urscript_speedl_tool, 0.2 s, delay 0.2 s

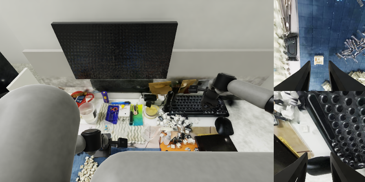R 365 595 434, 0 100 1, 47 -1 88, 34. L -152 682 225, 1 100 -2, 5 -2 -100, 27. Base. Camera 715, 0 74 68, 100 0 0

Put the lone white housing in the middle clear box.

speedl(in_tool([0.000, 0.000, 0.000, 0.00, 0.00, 0.00]), a=5) # right
rq_move(154) # right
speedl(in_tool([0.001, -0.004, 0.022, 0.01, 0.01, 0.00]), a=5) # left
rq_move(176) # left
set_base([0.000, 0.000, 0.00])
